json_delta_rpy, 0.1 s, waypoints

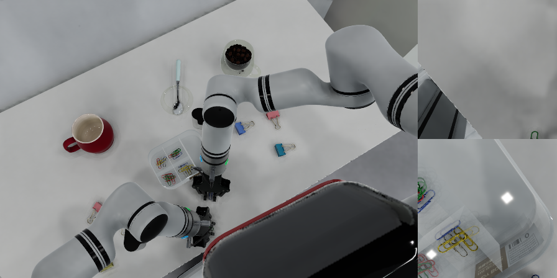R 220 -21 13, -26 23 -94, -65 -76 0, 16. L 154 24 13, -22 -27 -94, 77 -63 0, 17. Camera 124 46 806, 27 -18 -95, -55 -83 0

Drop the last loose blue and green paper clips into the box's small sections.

{"right": {"position": {"x": -0.2, "y": 0.3, "z": -3.4}, "rotation": {"roll": -0.1, "pitch": 0.0, "yaw": -0.9}, "grip": 0.10}, "left": {"position": {"x": -0.1, "y": -0.4, "z": -2.8}, "rotation": {"roll": 0.1, "pitch": 0.0, "yaw": 0.1}, "grip": 0.09}}
